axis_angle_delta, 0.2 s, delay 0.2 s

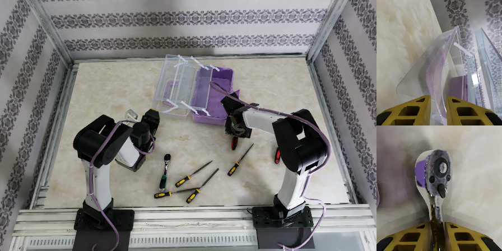R 337 -185 13, 29 -9 -95, -29 -96 0, 11. L 400 150 70, 96 -17 -21, 14 -35 92, 11. Camera -170 2 965, 49 1 -87, -1 -100 -2

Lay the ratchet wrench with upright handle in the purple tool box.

right position: 1.2 0.1 6.5; rotation: 0.93 0.28 -0.21 0.6; gripper: 0.0
left position: 0.2 0.8 -0.2; rotation: -0.94 0.31 0.16 14.4; gripper: 1.1
